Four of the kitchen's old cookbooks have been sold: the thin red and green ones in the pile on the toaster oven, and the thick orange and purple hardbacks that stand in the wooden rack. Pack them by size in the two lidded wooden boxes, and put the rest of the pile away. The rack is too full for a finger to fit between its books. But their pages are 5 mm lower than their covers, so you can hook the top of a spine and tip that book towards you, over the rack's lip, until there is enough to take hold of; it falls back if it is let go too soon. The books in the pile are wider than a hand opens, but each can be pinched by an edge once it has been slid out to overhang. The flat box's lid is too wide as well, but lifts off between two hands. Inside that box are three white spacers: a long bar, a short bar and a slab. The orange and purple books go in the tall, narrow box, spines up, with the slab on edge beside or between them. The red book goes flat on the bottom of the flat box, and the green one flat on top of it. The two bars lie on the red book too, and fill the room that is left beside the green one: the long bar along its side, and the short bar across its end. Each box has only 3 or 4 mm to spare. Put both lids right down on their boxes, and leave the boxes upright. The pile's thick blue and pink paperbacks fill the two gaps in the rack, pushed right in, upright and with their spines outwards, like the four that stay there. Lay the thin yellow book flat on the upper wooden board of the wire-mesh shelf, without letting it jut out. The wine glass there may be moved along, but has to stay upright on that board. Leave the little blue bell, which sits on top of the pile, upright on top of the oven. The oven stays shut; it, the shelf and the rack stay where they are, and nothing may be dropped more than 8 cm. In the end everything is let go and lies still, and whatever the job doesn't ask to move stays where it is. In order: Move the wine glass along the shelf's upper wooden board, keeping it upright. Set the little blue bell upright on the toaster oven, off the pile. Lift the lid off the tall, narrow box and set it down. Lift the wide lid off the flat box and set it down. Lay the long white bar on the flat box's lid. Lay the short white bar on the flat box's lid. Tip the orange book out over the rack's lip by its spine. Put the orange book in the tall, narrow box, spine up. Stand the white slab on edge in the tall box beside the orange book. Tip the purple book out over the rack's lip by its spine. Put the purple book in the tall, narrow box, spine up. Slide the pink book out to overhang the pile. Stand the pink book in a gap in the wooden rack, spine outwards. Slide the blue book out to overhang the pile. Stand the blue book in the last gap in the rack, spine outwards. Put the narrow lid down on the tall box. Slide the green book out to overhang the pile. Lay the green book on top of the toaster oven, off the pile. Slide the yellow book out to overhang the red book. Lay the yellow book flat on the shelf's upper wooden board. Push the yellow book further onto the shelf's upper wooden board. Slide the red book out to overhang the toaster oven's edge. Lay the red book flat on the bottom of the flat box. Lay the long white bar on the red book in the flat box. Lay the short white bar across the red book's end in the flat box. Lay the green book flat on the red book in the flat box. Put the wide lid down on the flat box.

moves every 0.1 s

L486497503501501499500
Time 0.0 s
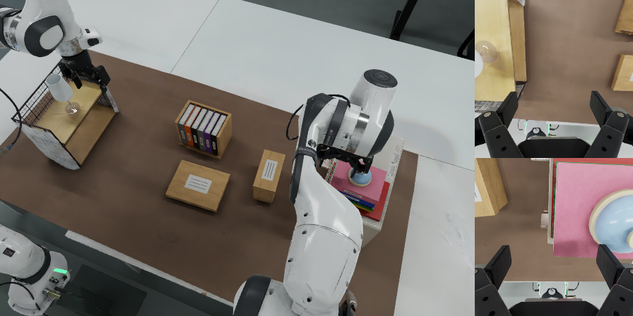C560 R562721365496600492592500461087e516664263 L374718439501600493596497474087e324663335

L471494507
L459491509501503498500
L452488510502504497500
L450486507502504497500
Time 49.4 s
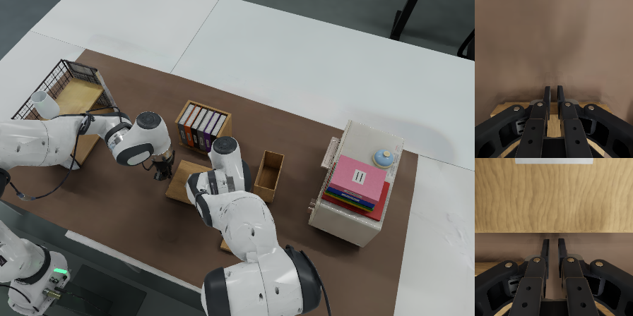C560 R485793380500600500532500595012e503669277 L427792400500600500532500595012e341668341

R500502501 L502505499
L501503499
hold
hold
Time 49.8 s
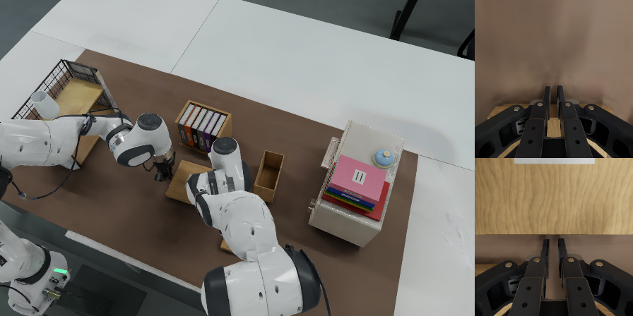C560 R484794380500600500532500595012e503669278 L427794400500600500532500595012e342668342

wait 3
L500498501
L500498501
L500498501
hold
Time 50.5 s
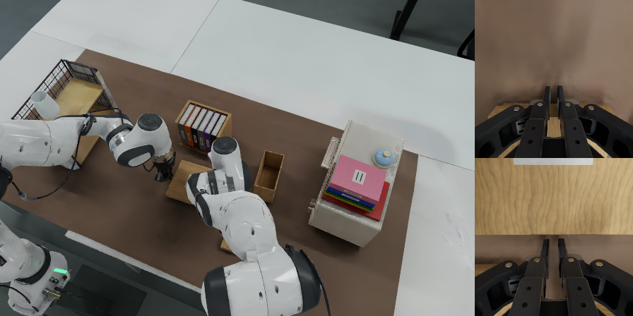C560 R484794380500600500532500595012e503669278 L427794400500600500532500595012e342668342

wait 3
R498500500 L502498499
R496500501 L504499498
R494500501 L506499497
R492500502 L507500497
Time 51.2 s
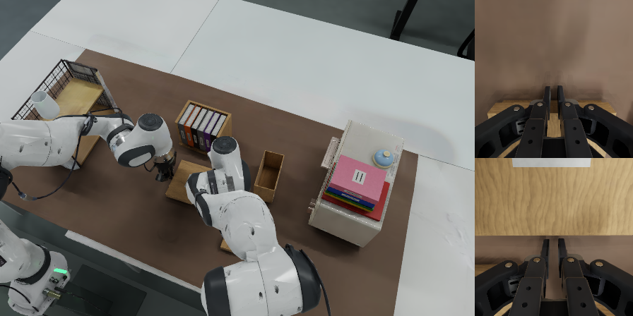C560 R484793380500600501532499595012e503669278 L428793400501600501532499595012e342668342

R490501502 L507501497
R489502502 L507501497
R492502502 L505502498
R494502501 L504503499
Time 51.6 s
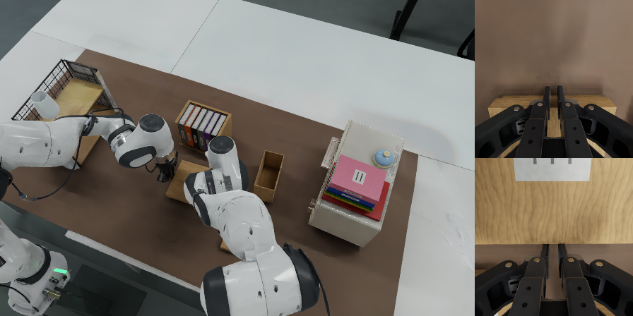C560 R482793381500600501532499595012e502669278 L430792399501600501532498595012e342668341

R496502501 L503503499
R496502500 L503503499
R496502500 L503503499
R496502500 L503503499
R496502500 L503503499
R496501500 L503503499
R496501500 L503503499
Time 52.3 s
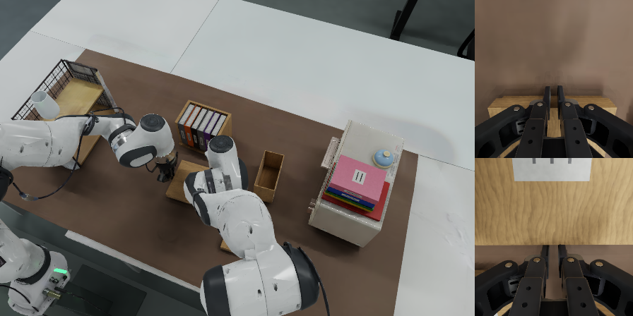C560 R482794381500600500532500595012e502669279 L430792399500600501532499595012e343669342

R496500500 L503503499
R496500500 L503502499
R496500500 L504501499
R496500500 L504500499
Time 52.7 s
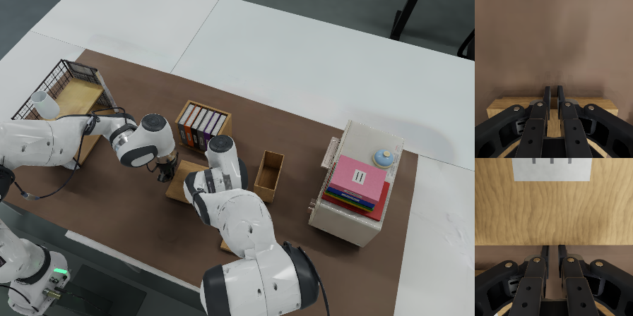C560 R482794381501600500532500595012e502670279 L430793399499600500532500595012e343669342

R496500500 L504500499
R496500500 L504500499
R496491499 L503491498
R495481498 L503481496
R495472497 L502472495
R495464496 L502464494
R491462489 L498462487
